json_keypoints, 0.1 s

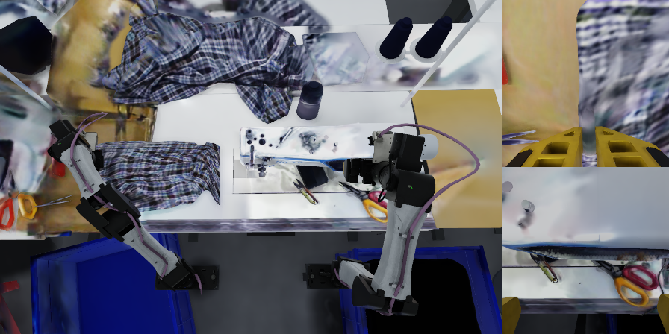R 276 -288 315, 48 2 -88, 1 -100 -1, 94. L 365 582 104, 8 28 -96, 13 -95 -27, 8. Camera -3 15 1140, 32 2 -95, -1 -100 -2
{"right": {"points": [219.0, -290.0, 420.2, 275.7, -230.7, 315.6, 277.2, -345.1, 314.2]}, "left": {"points": [354.7, 548.1, 219.0, 366.7, 568.8, 100.6, 363.0, 595.3, 108.2]}}

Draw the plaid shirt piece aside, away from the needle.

{"right": {"points": [219.0, -289.9, 420.3, 275.7, -230.7, 315.6, 277.2, -345.1, 314.2]}, "left": {"points": [351.4, 574.7, 196.6, 365.0, 583.6, 77.2, 363.0, 603.2, 80.2]}}
